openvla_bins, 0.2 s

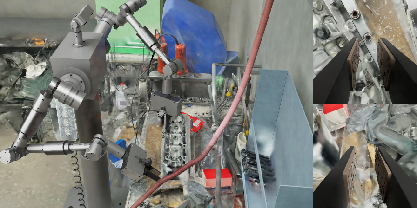R 1 308 1577, 78 55 30, -10 58 -81, 19. L 41 102 1829, -4 87 50, -84 -30 45, 19. Camera 1301, 0 -83 -56

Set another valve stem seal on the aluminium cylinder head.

128 128 128 128 128 128 64 128 121 124 128 128 128 61
